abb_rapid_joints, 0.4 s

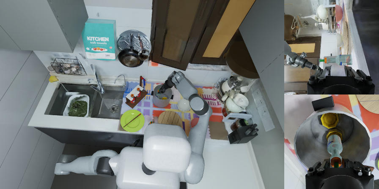R joints 39 74 -107 43 -102 24 53, 695 -74 154, 14 38 -91, -94 34 0, 32. L joints 66 -29 49 -108 57 33 -49, 243 75 67, 77 -64 -2, 1 3 -100, 35. Camera -89 42 1349, 52 3 -85, 9 -100 2
T_ROB_R: MoveAbsJ [39.0,74.2,-106.6,43.2,-101.7,23.9,53.3], vmax, fine, tool0;
T_ROB_R: g_MoveTo 32.0;
T_ROB_L: MoveAbsJ [66.5,-28.9,48.7,-108.0,56.6,33.2,-48.9], vmax, fine, tool0;
T_ROB_L: g_MoveTo 35.4;

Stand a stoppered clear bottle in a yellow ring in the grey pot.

T_ROB_R: MoveAbsJ [38.3,73.5,-103.9,43.1,-104.3,24.8,53.5], vmax, fine, tool0;
T_ROB_R: g_MoveTo 20.7;
T_ROB_L: MoveAbsJ [71.0,-30.2,44.3,-106.7,57.9,31.0,-50.0], vmax, fine, tool0;
T_ROB_L: g_MoveTo 36.5;
